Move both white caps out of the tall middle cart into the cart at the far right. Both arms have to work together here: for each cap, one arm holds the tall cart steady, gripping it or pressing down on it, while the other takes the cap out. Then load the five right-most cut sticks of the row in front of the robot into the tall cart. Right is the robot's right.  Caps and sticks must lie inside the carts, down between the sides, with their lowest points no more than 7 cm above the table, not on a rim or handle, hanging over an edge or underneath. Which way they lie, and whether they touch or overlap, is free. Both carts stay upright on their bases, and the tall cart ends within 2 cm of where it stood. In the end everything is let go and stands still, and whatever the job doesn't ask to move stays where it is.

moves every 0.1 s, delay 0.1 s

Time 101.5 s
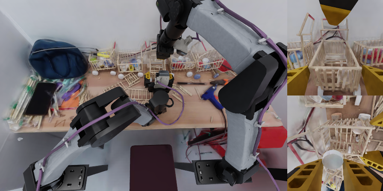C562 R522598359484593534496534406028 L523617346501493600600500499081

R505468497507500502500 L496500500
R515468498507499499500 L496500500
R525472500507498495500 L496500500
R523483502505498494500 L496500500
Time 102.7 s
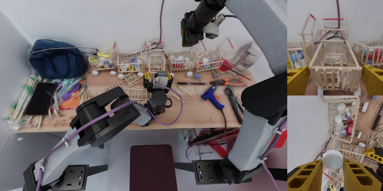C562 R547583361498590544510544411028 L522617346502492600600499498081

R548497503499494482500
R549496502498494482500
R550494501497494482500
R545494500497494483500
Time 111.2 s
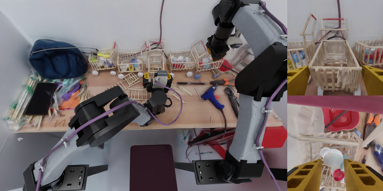C562 R593611367529595515520509402035 L521617346501493600600500499081

hold
R500502501
R500502501
R500485501504500500500
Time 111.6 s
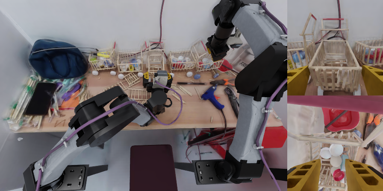C562 R593611367529595515520509402036 L521617346501493600600500499081

R500468500508500500500
R499449498512500500500
R499430496517500500500
R499414492521500500500
R499428493517500500500
R499432490516500500500
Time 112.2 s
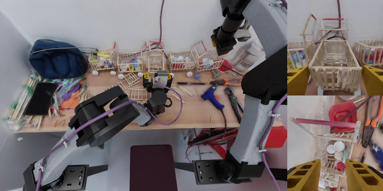C562 R593597367529592526520520404036 L521617346501493600600500499081

R499453491511500500500
R499461491509500500500
R496455488511500501500
R494448486513500502500
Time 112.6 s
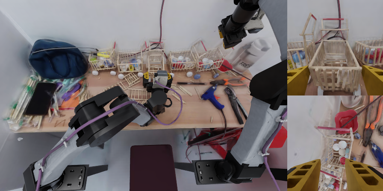C562 R593586366529590534520529406036 L521617346501493600600500499081

R482453484512501506495
R471463484510502510495
R461485485505504514500
R449502487500503517500
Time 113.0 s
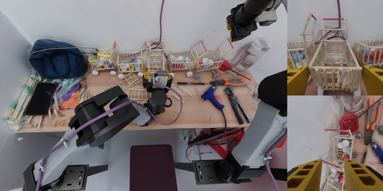C562 R591576363527587542516539409032 L521617346501493600600500499081

R445511486498503518500
R446512485496504519500
R448515483495505519500
R449512484495505519500
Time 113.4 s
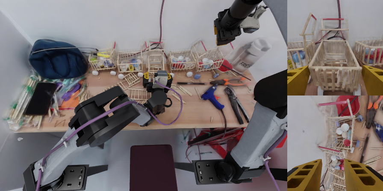C562 R578582361517591538508537407032 L521617346501493600600500499081

R448516480493506518500
R446515479492506518500
R447517478491506518500
R448518477490507517500
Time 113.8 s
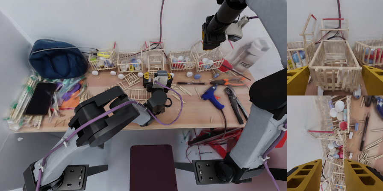C562 R565587359507594533498533406032 L521617346501493600600500499081

R449522475488507516500
R452520475488507514500
R452523476487505512500
R452527476486503510500
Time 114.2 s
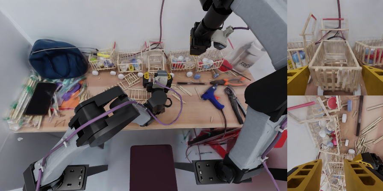C562 R554591355500596527491527404032 L521617346501493600600500499081

R462526479487502508500
R465529481487499506500
R466529483488497504500
R472523486490497503500
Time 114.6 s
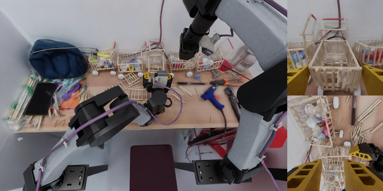C562 R545597352496598521489520403032 L521617346501493600600500499081

R470524485490496502500
R471521486491496503500
R471519487492496503500
R476513488493497503500
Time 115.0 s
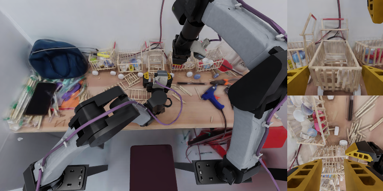C562 R539603351497599515494515401032 L521617346501493600600500499081

R477511489494498503500
R478508490495498503500
R478507490495498503500
R478507489495498503500
